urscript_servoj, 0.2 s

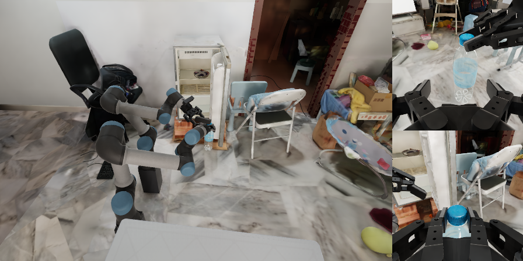R joints -168 -88 108 -165 -38 -29, 478 192 767, 32 88 -35, 94 -34 0, 28. L joints -178 -119 130 -158 -121 19, 410 269 742, 73 -50 -47, -56 -83 0, 85. Camera 468 -908 1589, -5 78 -62, 100 7 0
servoj([-2.9240, -1.5420, 1.8912, -2.8877, -0.6586, -0.4980]) # right
rq_move(170) # right
servoj([-3.1123, -2.0777, 2.2733, -2.7565, -2.1154, 0.3295]) # left
rq_move(0) # left

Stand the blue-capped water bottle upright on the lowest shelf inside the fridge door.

rq_move(254) # right
servoj([-3.2559, -1.9402, 2.2754, -2.9197, -2.0498, 0.2820]) # left
